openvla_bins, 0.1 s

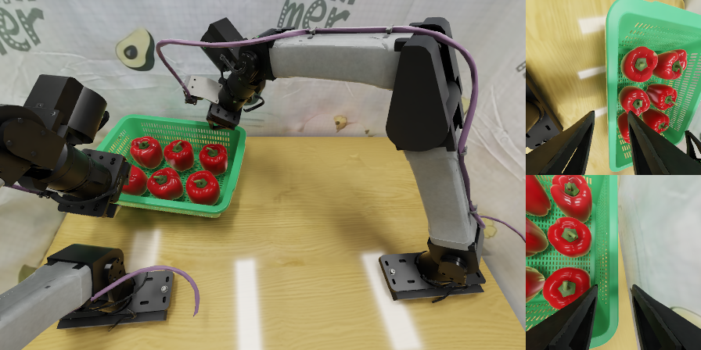R -118 -143 589, -51 25 83, 14 -92 36, 44. L -274 37 441, -12 30 95, 13 -94 31, 42. Camera 528, 3 -59 -80

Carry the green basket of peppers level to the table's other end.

128 128 128 128 128 128 120 128 127 129 129 129 129 118
